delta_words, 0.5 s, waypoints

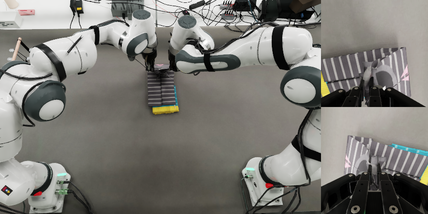R 66 881 611, -11 99 11, 29 13 -95, 11. L -40 885 604, 8 100 -3, 13 1 99, 11. Camera 1043, 1 92 39, 100 -1 0

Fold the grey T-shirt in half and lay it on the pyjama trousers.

R right 6 down 37 near 77 tipaway 3 cw 2 close 11 L left 3 down 35 near 80 tipaway 3 close 11
